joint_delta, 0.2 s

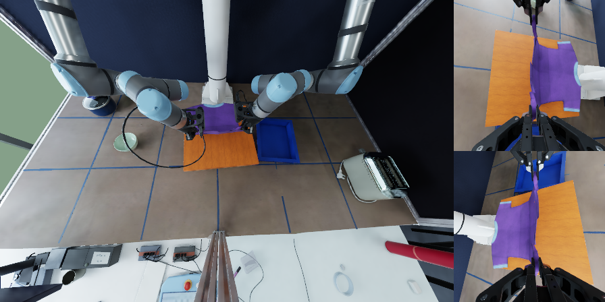R joints 51 -41 93 -115 144 -46, 491 -117 264, -33 19 -92, 94 6 -33, 12. L joints -49 -133 -101 -76 -139 29, 477 128 265, -19 -23 -95, -98 -6 21, 12. Camera 861 -1 815, -41 7 -91, 5 100 5

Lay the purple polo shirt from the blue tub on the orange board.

R505511455526505491489 L494494540469496505488
